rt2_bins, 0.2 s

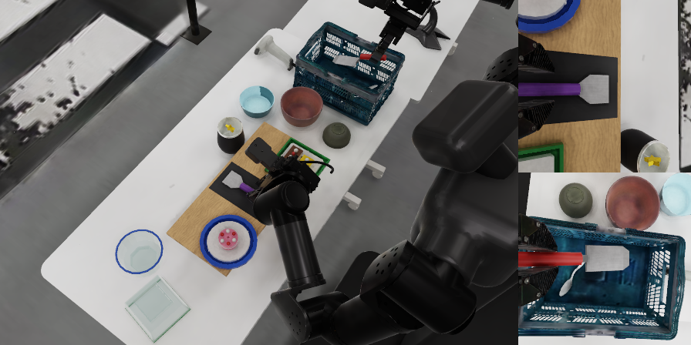R 381 -516 242, 22 3 -97, 10 -100 -1, 17. L 457 19 135, 52 -1 -85, -4 -100 -1, 33. Camera 91 552 1332, 28 -42 -86, -83 -55 0

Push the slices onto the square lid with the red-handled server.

0 128 128 128 128 128 128 255 127 127 137 127 128 128 170
